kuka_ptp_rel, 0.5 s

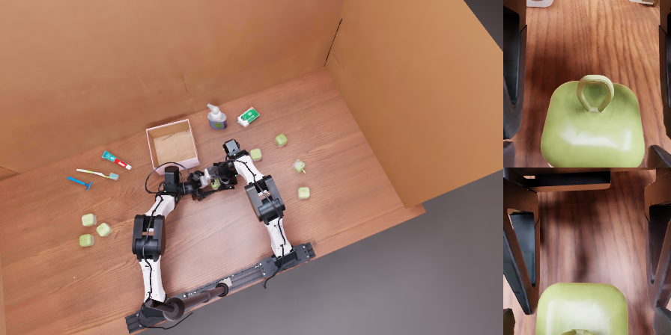R joints 5 125 82 -42 -40 -79, 401 -112 42, 2 64 -77, 100 -7 -2, 73. L joints -23 141 85 3 59 49, 408 -86 21, -6 -91 -41, -100 7 -1, 69. Camera 3 -113 1429, 28 -11 -95, -37 -93 0

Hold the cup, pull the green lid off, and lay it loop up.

R: GRIP(73.2)
L: PTP_REL {A1 -0.01, A2 0.01, A3 0.07, A4 -0.38, A5 -0.08, A6 0.06}
L: GRIP(69.6)
